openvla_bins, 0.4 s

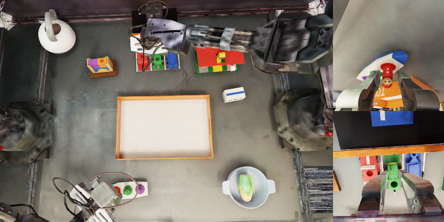R -35 -206 747, -1 -4 100, 100 -6 1, 20. L -160 247 653, 39 -16 91, -73 -65 20, 31. Camera 725, -2 -22 -98

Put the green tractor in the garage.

126 127 130 128 128 128 36 128 128 128 128 128 128 127
